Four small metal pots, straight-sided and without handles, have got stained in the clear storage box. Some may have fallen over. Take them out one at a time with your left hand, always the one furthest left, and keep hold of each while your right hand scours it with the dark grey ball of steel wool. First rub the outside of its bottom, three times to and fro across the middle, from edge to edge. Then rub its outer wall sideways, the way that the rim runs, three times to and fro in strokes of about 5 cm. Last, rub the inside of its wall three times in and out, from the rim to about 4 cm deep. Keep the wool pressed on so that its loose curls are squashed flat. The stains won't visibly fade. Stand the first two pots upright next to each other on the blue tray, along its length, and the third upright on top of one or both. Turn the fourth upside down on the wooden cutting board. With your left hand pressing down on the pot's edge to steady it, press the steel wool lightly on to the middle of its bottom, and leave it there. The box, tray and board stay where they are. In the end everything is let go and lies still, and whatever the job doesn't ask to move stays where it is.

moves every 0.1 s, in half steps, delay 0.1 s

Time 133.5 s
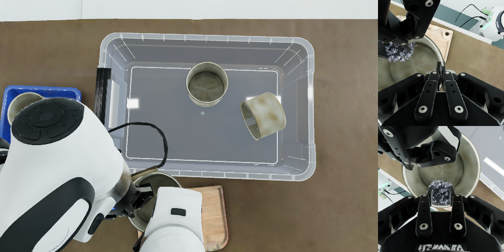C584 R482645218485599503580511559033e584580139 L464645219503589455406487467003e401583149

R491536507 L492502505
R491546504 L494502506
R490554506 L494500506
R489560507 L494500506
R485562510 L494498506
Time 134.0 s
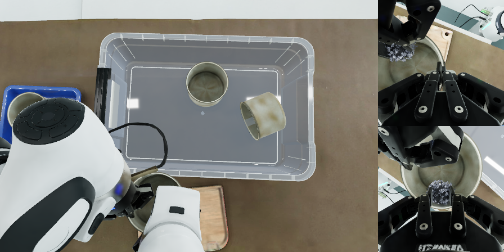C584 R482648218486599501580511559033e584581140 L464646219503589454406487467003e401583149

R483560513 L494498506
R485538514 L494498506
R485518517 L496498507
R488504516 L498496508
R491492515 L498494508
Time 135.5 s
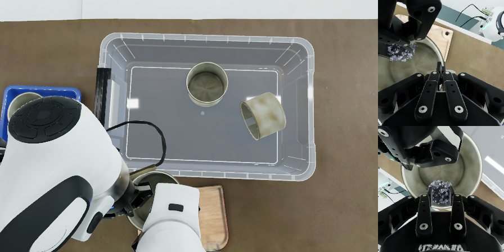C584 R482647218485599501580511559033e583581140 L463645219504589455407487466003e401583149

R490560506 L497504501
R487560506 L497504501
R488538509 L497502501
R489522510
R492510509
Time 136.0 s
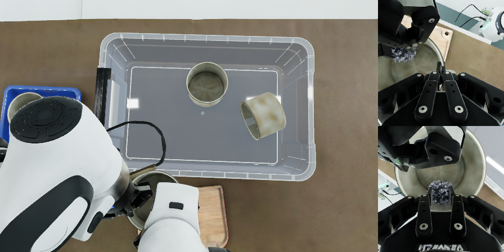C584 R481650219485599501580511559033e583581140 L463646219503589455407486466003e401583149

R492498509
R495488509
R497478510
R499470509
R501466510
R500486507 L497502501
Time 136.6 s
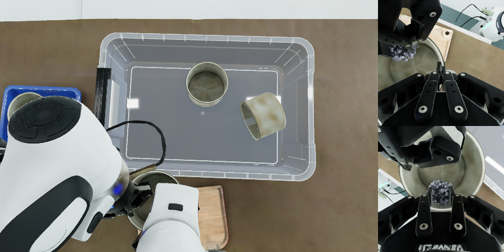C584 R482647218485599501580511559033e583581140 L463645219504589455407487466003e401583149

R500508504 L497504501
R498526503 L497504501
R497538501 L497504501
R495548501 L497504501
R493556500 L497504501
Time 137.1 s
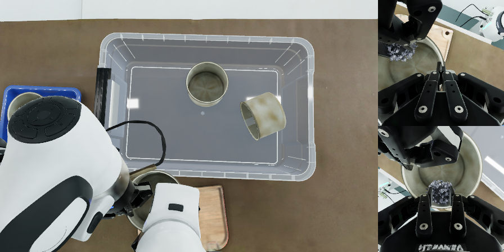C584 R482646219485599501580511559033e583581140 L463645219504589455407487466003e401583149

R489560503 L497504501
R487560506 L497504501
R488540509 L497504501
R489522510
R492510509
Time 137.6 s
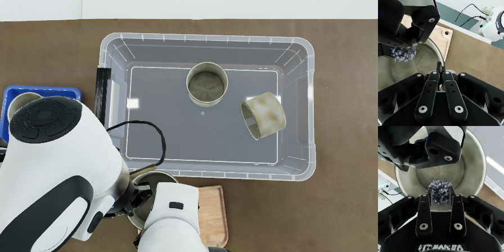C584 R481650219485599501580511559033e583581140 L463646219503589455407486466003e401583149

R493500508
R496488507
R498478508
R498476508
R499478509
R499488509
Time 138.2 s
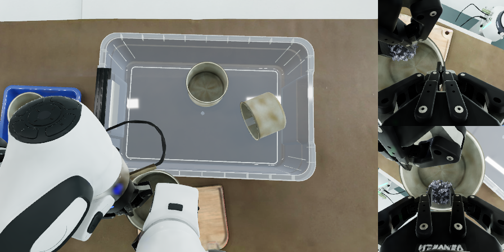C584 R481647219485599501580511559033e583581140 L463645220503589455407487466003e401583149

R499494509
R498498508
R498500508
R498500508
R498502508
R498502508
R498502508
R494478518
R492456525
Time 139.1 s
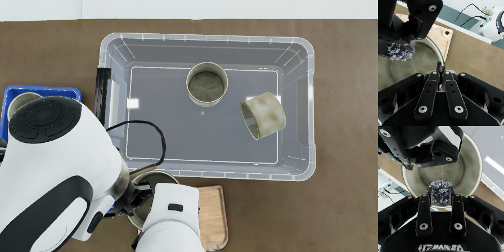C584 R482646219485599501580511559033e583581140 L463645220503589455407487466003e401583149

R497442528495510504490 L491502499502500501497
R502440532490520508490 L485500498502498501497
R523456539484532516490 L463496496503492502497
R540470549480540523490 L447492487505486503497
R552484554481544524490 L431490480505482503497
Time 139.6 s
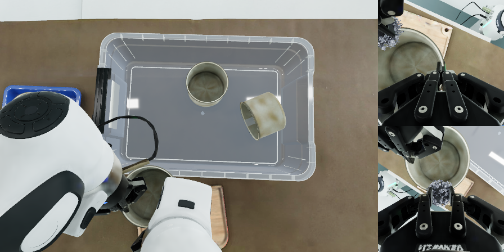C584 R484636220481598496584518552033e584581141 L460645222504590457408486463003e401583148

R560494552482544522490 L419488473507478504497
R553502540485538517490 L424492467505480503497
R550506534486536515490 L423498466504478500497
R548508533486534512490 L423508469504478500497
R550510534485536514490 L420514474504478498497
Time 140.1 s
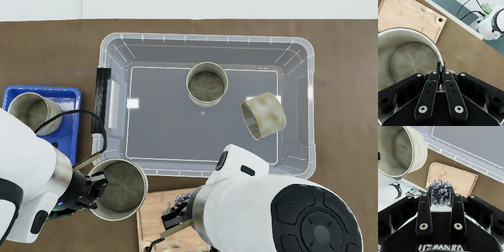C584 R495634227468594489589534530033e588580139 L443641224507592463416485448003e399582139

R536508530489528510490 L447516476502486497497
R537510531489528510490 L449524479503486495497
R540510531487530511490 L447530483505484496497
R547510535484534511490 L436534486505480496497
R539510532488528509490 L453530481503486495497
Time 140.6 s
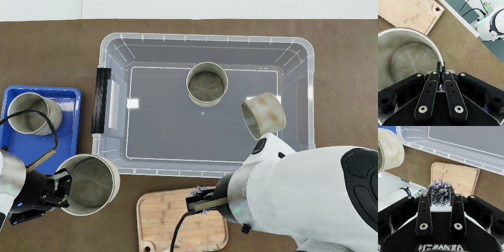C584 R503634230459590484590543511033e590580137 L426643225512594468427487433003e399581131

R541510533486528508490 L450532482503486495497
R541510533483530509490 L449538484505484496497
R547512535481532509490 L438544487505480496497
R539510532486526508490 L456538483502486497497
R541512533486526508490 L454542484502486497497
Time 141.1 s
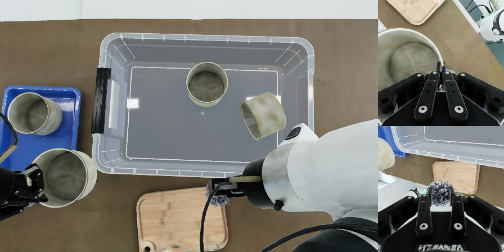C584 R510635233453586480588547496033e591580138 L414647226517594472436489424003e398581128

R542512534483528509490 L452546488504484498497
R548514537479532508490 L441552490504480498497
R538514534483526506490 L457544486504486498497
R539516537483526506490 L458548485502484497497
R539518540480528507490 L459552487502484497497
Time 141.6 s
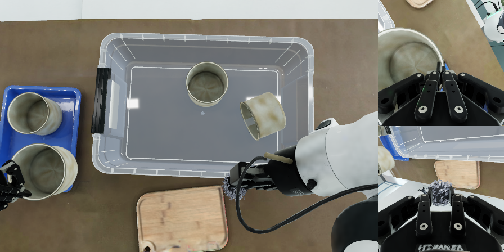C584 R519635236445580476583551479033e593580138 L400654228522595477449491415003e398581126

R545520543475530506490 L450560491502480497497
R537520540481526505490 L465550489502484497497
R538522546479524504490 L467554490502484497497
R537524547476526505490 L467562492502482497497
R544526551471528506490 L463570496500478496497
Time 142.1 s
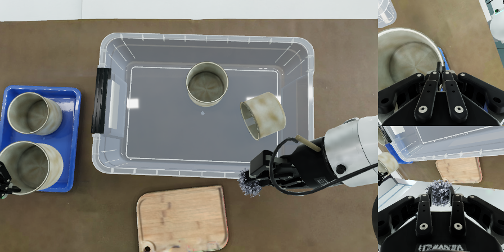C584 R526635238439575474578551463033e594580140 L389663230526595482460494408003e397581126

R533526550476522505490 L476558493499482495497
R537528552475522504490 L481566496499480495497
R537526555473524503490 L485574503498478492497
R544524559470526503490 L481586509498474492497
R535522555477522503490 L493572508497480489497
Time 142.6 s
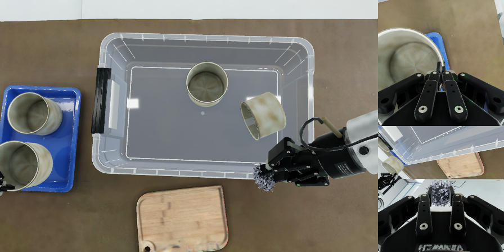C584 R534636241432567470570548447033e595580143 L378674230527595488474495404003e396581128

R542524559473522503490 L499576509496480486497
R547526562467524504490 L505582515497476485497
R547524562467522501490 L508578514499478486497
R557528569463524504490 L511578513498478487497
R559530570461524503490 L514570511496480486497
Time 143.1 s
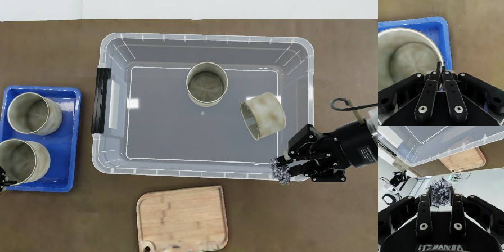C584 R543636244426558467562541433033e597581149 L372686232531595491486495401003e393581133

R552532566465522500490 L520558509498482487497
R548532563468520500490 L523546509498486487497
R540530558470518499490 L525538508500488488497
R535530555473516498490 L526530506499490490497
R530530552477514496490 L527528505499492490497
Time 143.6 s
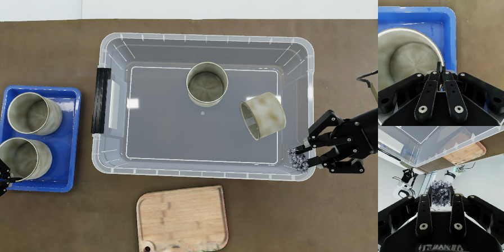C584 R551637248420549465554530421033e599583157 L370694233533594493493495400003e391581137

R521530547482510494490 L528522503499494490497
R519530546482510494490 L528522503499494490497
R518530543482510494490 L528520503499494490497
R522532545481510496490 L528522503499494490497
R522532545484510495490 L528522503499494490497
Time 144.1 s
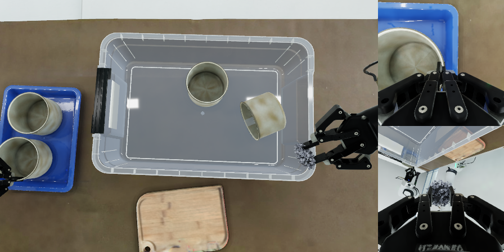C584 R554637250419546463551524418033e600584160 L370695234534594494495495400003e390581138

R518532543487510495490 L528522503499494490497
R512532542490508494490 L528522503499494490497
R508532537491508495490 L530520501499494490497
R506530536492506493490 L531518502499494490497
R506530536492506493490 L531516502499496490497
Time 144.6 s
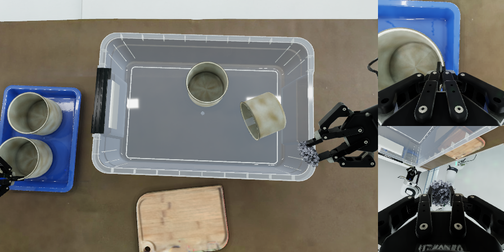C584 R555637251418544463550523417033e600585163 L370697234534594494497495400003e390581139

R506532536492506493490 L531514502499496490497
R506530534494506494490 L530512501499496490497
R503526527496504495490 L530512501499496490497
R499516518 L526512499500498493497
R497506510 L521508501
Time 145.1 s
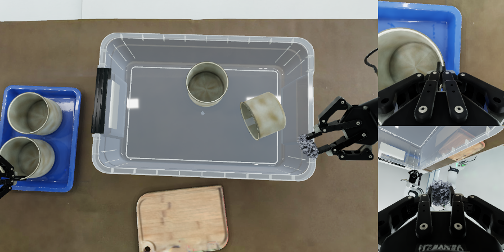C584 R557641255418544463549518415033e600586166 L372698234538592495499495400003e390581139

R497498501 L515504502
R499494497 L511504502
R501496494 L505504499
R502498492 L503504499
R501498491
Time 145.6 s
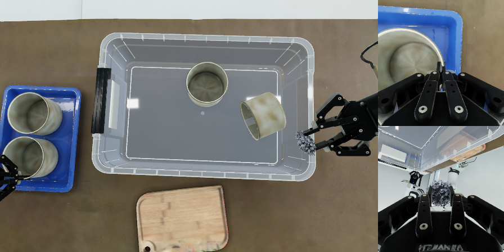C584 R556641256419545463549518415033e600587167 L374698234538592495499495400003e390581140

R501498491
R501498491
R501498491
R501500491
R500502493
R501504494
R500504496
R501504498
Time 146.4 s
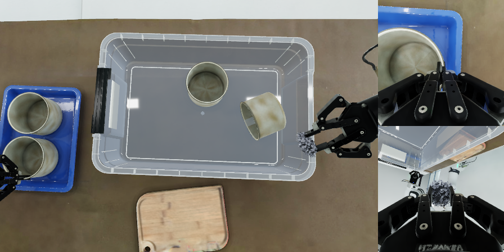C584 R556641255418545464548518414033e600587166 L374698234538592495499495400003e390581140

hold
hold
hold
hold
L501500498498500499525
L500500500498500499525
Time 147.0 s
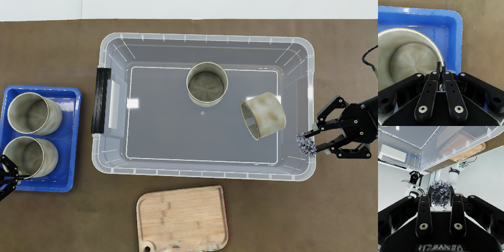C584 R556641255418545464548518414033e600586166 L374698234538592495499495400003e390581140

L500498500500500500525
L496494502500500500512
L491480507
L489470507
L485446510
L481422509
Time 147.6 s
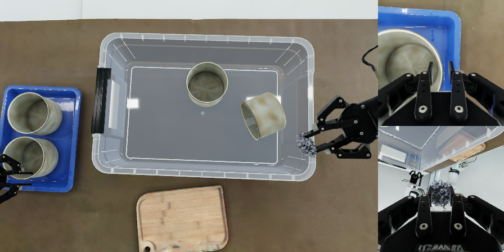C584 R556641255419545464548518414033e600586166 L374699234539592494498494400028e390581140

L495394516501498498500
L512376519500496496500
L537382524501494494500
L558398527501492494500
L573416529501492494500
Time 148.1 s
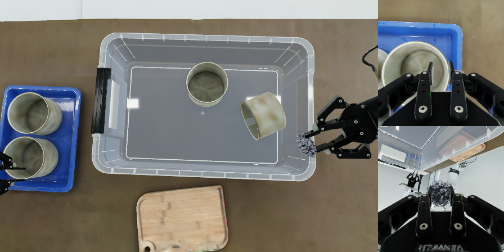C584 R556641255419545464548518414033e600586166 L377687238541591495498496400028e391581138

L558436520500494496500
L559440521499494495500
L561440522499492495500
L572436528500492493500
L557442522499494495500
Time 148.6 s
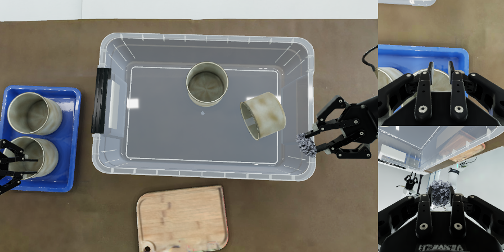C584 R556641255419545464548518414033e600586166 L391680244545589497499497400028e392581136

L558442523499494495500
L564442526499494495500
L572442531500492493500
L557448525499494495500
L559450530500494496500
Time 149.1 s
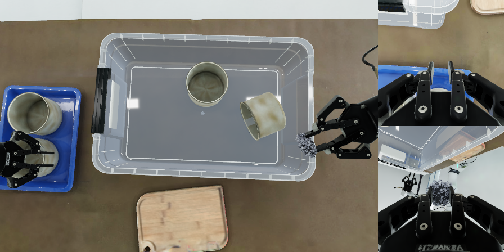C584 R556641255419545464548519415033e600586166 L406674249549587499501498400028e393581137

L563452535501492494500
L572452543501492494500
L557458538500494496500
L559460542500494496500
L563462547500492493500
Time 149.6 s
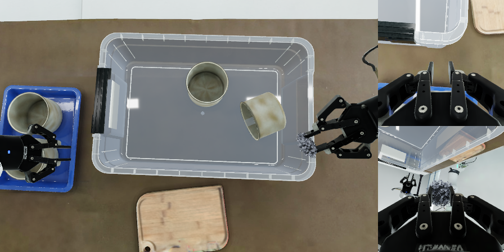C584 R556641255419545464548519414033e600586166 L418670252552585500502499400028e394581137

L573460553500492493500
L559466546499494495500
L563466547499494495500
L568464550500494493500
L577462555501492491500
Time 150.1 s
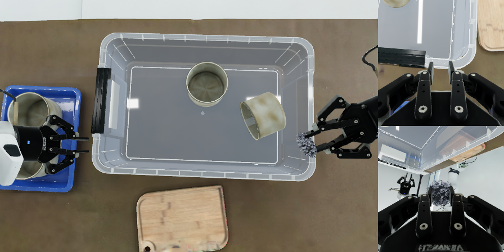C584 R556641255419545464548519415033e600586166 L432667258556583502504499400028e395581141

L560464547500494493500
L563466547500494493500
L568464550500494493500
L580464554500494493500
L565466548501494494500
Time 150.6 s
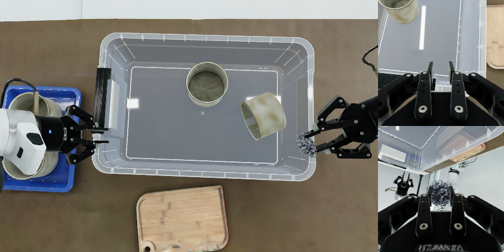C584 R556641255419545464548519415033e600586166 L444665263559581503506500400028e395582145

L568468550500494493500
L570468551501494491500
L579468556501494491500
L564470549500494493500
L568472550500494493500
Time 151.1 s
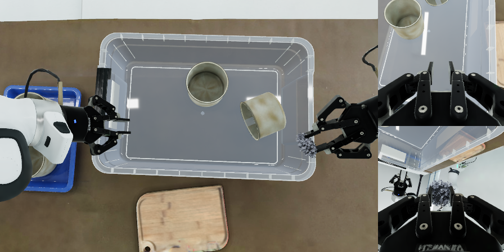C584 R556641255419545464548519415033e600586166 L458664269562578505507500400028e396583151

L573472553501494491500
L583472556502494489500
L568472550501496491500
L570476551499496490500
L574478555499494490500
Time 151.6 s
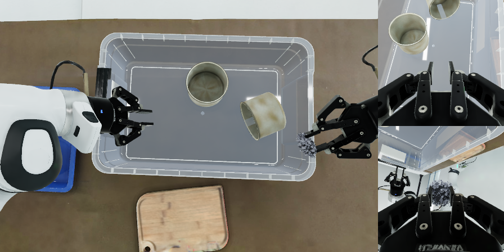C584 R556641255419545464548518414033e600586166 L472664274565576506509500400028e397585158

L584480559500494488500
L569478552501494491500
L572486552501494491500
L571492553501494491500
L579498556502494489500
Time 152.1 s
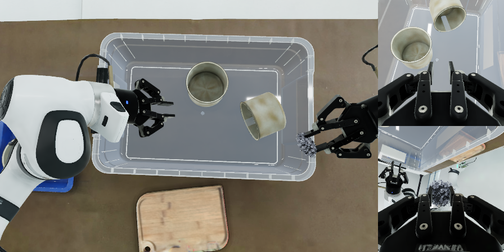C584 R556641256419545464548518414033e600586166 L486666279568573507511500401028e400589167

L564492549501496491500
L564504549500496488500
L561514550500494488500
L564524552502494489500
L554514546502494489500
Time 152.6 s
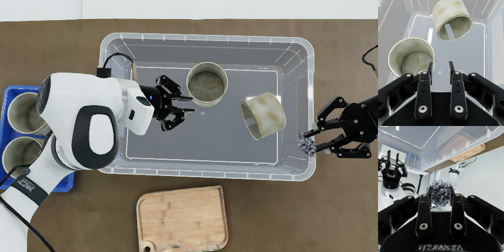C584 R556641256419545464548518414033e600587166 L498674284571570508512499401028e403594176

L546514544502496489500
L535510539503496490500
L529508538504498489500
L525504536506498490500
L520496533505500491500
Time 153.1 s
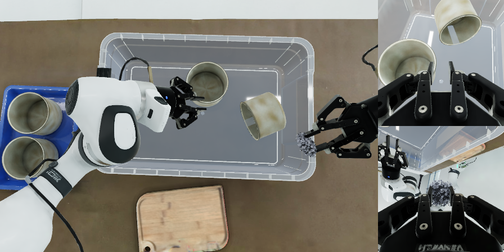C584 R556641256419545464548518414033e600587166 L505682285573568509514498401028e405598182

L517490533507500492500
L515484534507498492500
L513482533507498492500
L514484531506498494500
L512484530506500494500
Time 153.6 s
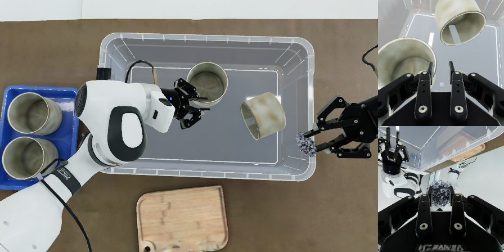C584 R556641256419545464548518414033e600587166 L507687286573567510515498401028e406601185

L514484531505500491500
L511478532505500491500
L508474533506500494500
L506468534506500494500
L504466533506500494500
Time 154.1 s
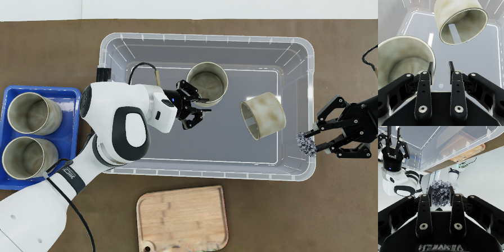C584 R556641256419545464548518414033e600587166 L508690286574567509515497401028e406602186

L505464531506500494500
L503466530506500494500
L504472525505500496500
L501482517
L499492509
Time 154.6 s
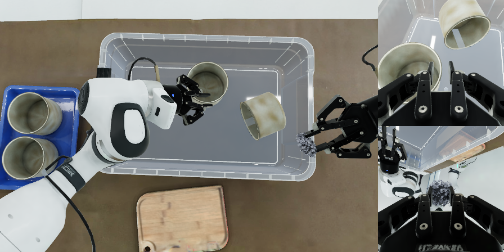C584 R556641255419545464548518415033e600587166 L509686290575565512515500401028e407602187

hold
L497502498
L496502495
L497500494
L497498494
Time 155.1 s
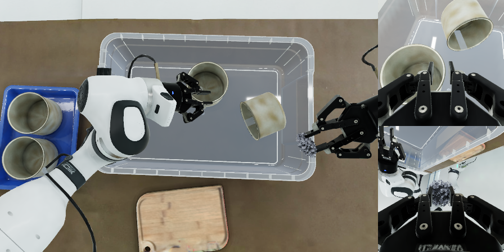C584 R556641255419545464549518415033e600587166 L509686291576564512515500401028e407603187

L499498495
L498498496
L498498496
L498498496
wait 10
L498502496
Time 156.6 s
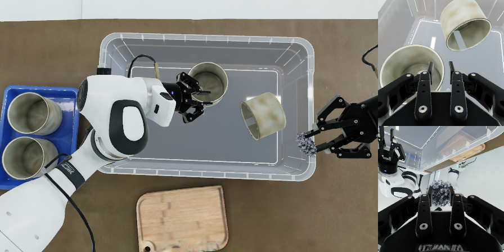C584 R556641255419545464549518415033e600587166 L509685290576564511515500401028e406603187

L498502496
L498504496
L504514498
L510526499
L515534502
L519538507
L523540512
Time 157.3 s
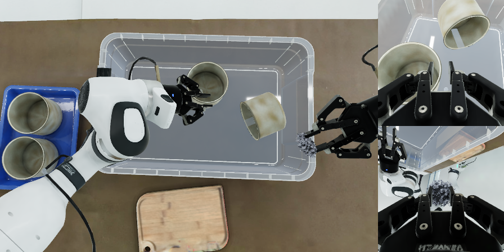C584 R556641255419545464549518415033e600587166 L509687288575565510514499401028e406603187

L525540517
L524538519
L524534521
L526532522504496498500
L525530524504496498500
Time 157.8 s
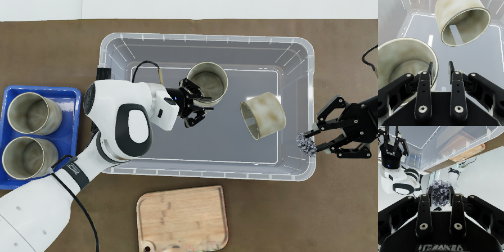C584 R556641255419545464549518415033e600587166 L510692287575565509513498401028e407604188

L527528525504496498500
L524522526504496498500
L524518526504496498500
L522514525504496498500
L522512525504496498500
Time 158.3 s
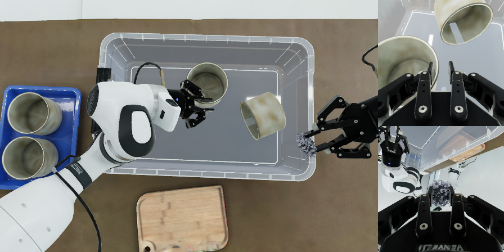C584 R556641255419545464549518415033e600587166 L511694287575566509513499401028e407606189

L521512527504496498500
L521512527502496497500
L521512524
L516508521
L508504514
L502498508
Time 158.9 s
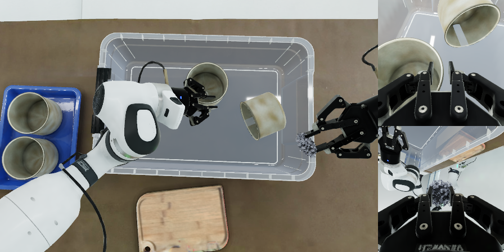C584 R556641255419545464549518415033e600587166 L514696290576565511515499401028e409608192

L497496501
L495494497
L496496495
L494496494
L494496494
L494496494
L497496494
L497496494
L497496494
L497498494
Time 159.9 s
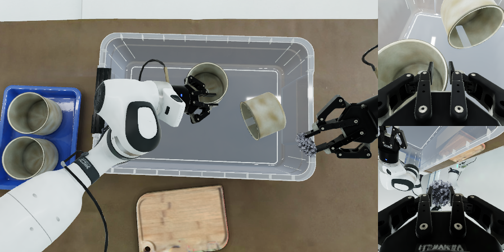C584 R556641255419545464549518415033e600587166 L514696291576564511515500401028e409609192

L497500494
L498502492
L498502492
L498502492
L497502494
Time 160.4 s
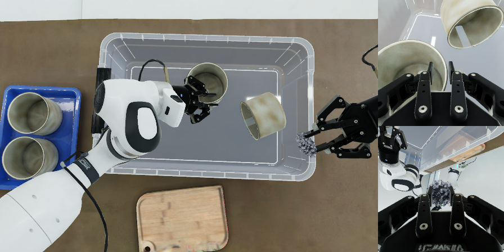C584 R556641255419545464549518415033e600587166 L514696291576564511515500401028e409609192

L498500496
hold
hold
hold
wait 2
L500500500500500500472
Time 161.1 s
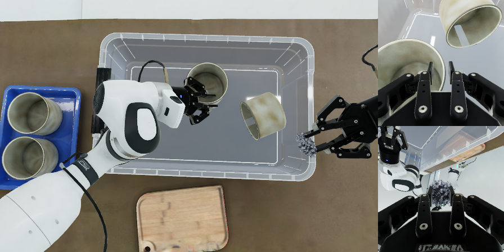C584 R556641255419545464549518415033e600587166 L514696290576565511515499401028e409608192

L500500500500500500472
L500500500500500500473
L500500500500500500489
L499500502500498500492
L499500502500498500492
